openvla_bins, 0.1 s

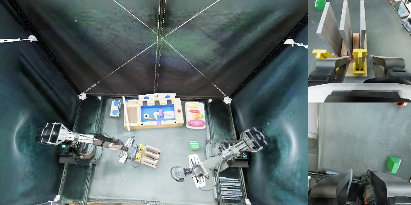R 217 376 924, -2 42 91, -16 -90 41, 24. L -107 341 1084, 66 52 55, -32 85 -42, 38. Camera 1249, 3 -43 -90

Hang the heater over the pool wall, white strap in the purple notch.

126 122 133 129 124 121 96 122 126 125 127 126 129 149
